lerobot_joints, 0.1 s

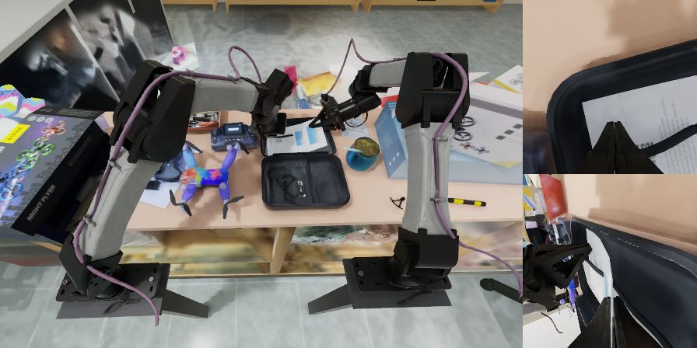R joints -3 146 111 -68 -59 -13, 448 -189 42, -6 86 -50, 1 -50 -87, 2. L joints -42 140 110 -32 -7 -29, 442 -57 19, 42 -21 -88, -21 -97 13, 0. Camera -87 -1 558, 56 -2 -83, -3 -100 1
{"right_j1.pos": -3.0, "right_j2.pos": 145.7, "right_j3.pos": 111.3, "right_j4.pos": -67.7, "right_j5.pos": -59.4, "right_j6.pos": -13.0, "right_grip.pos": 2, "left_j1.pos": -42.1, "left_j2.pos": 140.5, "left_j3.pos": 110.0, "left_j4.pos": -32.5, "left_j5.pos": -7.4, "left_j6.pos": -29.3, "left_grip.pos": 0}

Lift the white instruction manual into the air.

{"right_j1.pos": -3.5, "right_j2.pos": 146.1, "right_j3.pos": 113.2, "right_j4.pos": -70.6, "right_j5.pos": -61.2, "right_j6.pos": -13.8, "right_grip.pos": 0, "left_j1.pos": -42.0, "left_j2.pos": 140.5, "left_j3.pos": 109.2, "left_j4.pos": -32.7, "left_j5.pos": -6.6, "left_j6.pos": -29.1, "left_grip.pos": 0}
